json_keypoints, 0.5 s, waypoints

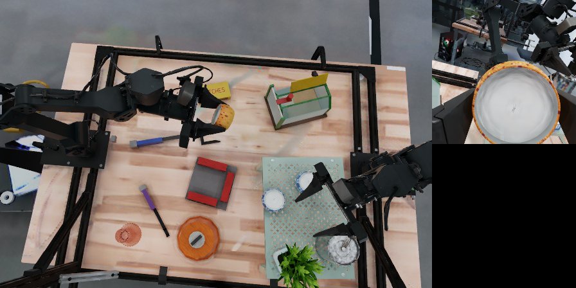R -166 -183 304, -49 80 -34, -86 -40 31, 79. L 42 27 317, -11 -99 -9, -95 7 31, 62. Camera -200 25 1005, 25 2 -97, 9 -100 1
{"right": {"points": [-106.9, -279.0, 344.9, -123.4, -163.0, 289.0, -209.1, -202.9, 319.7]}, "left": {"points": [54.3, 145.7, 327.7, 2.7, 30.0, 329.2, 80.3, 23.9, 304.1]}}

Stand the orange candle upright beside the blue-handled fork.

{"right": {"points": [-87.7, -361.1, 331.4, -146.5, -262.2, 271.1, -202.6, -344.5, 273.0]}, "left": {"points": [54.3, 145.7, 327.7, 8.7, 29.5, 327.3, 74.3, 24.4, 306.2]}}
